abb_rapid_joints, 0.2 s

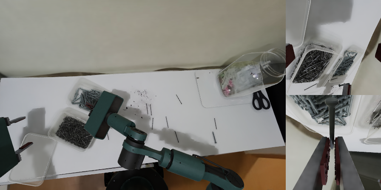R joints 148 -121 23 40 27 -42 9, 528 177 88, 49 61 -63, -84 51 -16, 4. L joints -112 -110 89 -131 11 125 -86, 444 383 124, 45 -19 -88, 89 7 44, 86. Camera 382 38 697, 27 -12 -96, -11 -99 10
T_ROB_R: MoveAbsJ [148.4,-121.3,22.7,39.9,27.1,-42.2,8.6], vmax, fine, tool0;
T_ROB_R: g_MoveTo 4.3;
T_ROB_L: MoveAbsJ [-112.1,-109.7,89.2,-130.6,10.9,125.2,-85.6], vmax, fine, tool0;
T_ROB_L: g_MoveTo 86.0;

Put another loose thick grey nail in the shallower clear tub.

T_ROB_R: MoveAbsJ [148.1,-121.3,22.4,39.4,26.9,-41.4,8.7], vmax, fine, tool0;
T_ROB_R: g_MoveTo 0.0;
